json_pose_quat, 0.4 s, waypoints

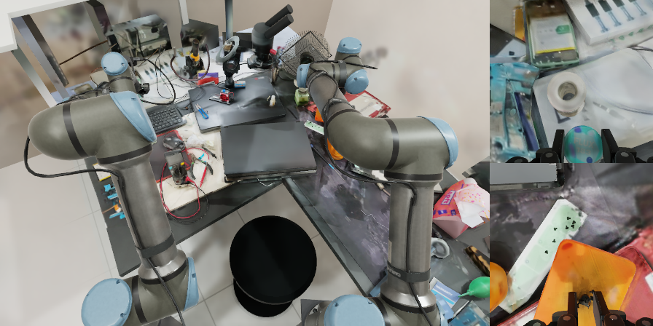R 804 -341 58, 0 0 -100, 99 15 0, 18. L 816 463 82, 49 13 -87, 24 -97 0, 37. Camera -98 -27 965, 56 2 -83, 6 -100 2
{"right": {"position": [0.804, -0.341, 0.058], "rotation": [0.003, 0.654, 0.757, 0.001], "gripper": 0.018}, "left": {"position": [0.816, 0.463, 0.082], "rotation": [0.034, -0.958, -0.118, -0.257], "gripper": 0.037}}

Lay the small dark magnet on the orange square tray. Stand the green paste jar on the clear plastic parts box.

{"right": {"position": [0.803, -0.341, 0.055], "rotation": [0.001, 0.654, 0.757, -0.002], "gripper": 0.000}, "left": {"position": [0.824, 0.466, 0.057], "rotation": [0.036, -0.957, -0.123, -0.259], "gripper": 0.000}}
